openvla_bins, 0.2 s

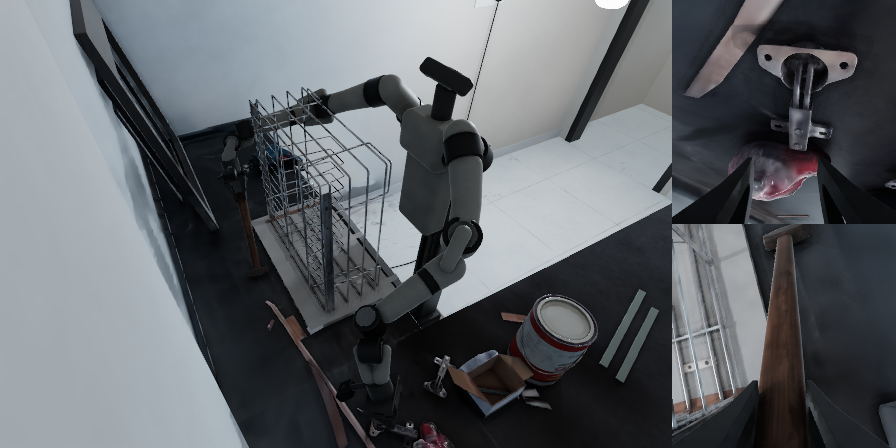R -331 -90 1333, 24 95 21, -96 26 -7, 29. L 132 456 906, 32 86 41, 29 -50 82, 39. Camera 1033, 0 -72 -70

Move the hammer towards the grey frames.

134 117 131 132 131 132 1 133 142 138 128 125 124 114
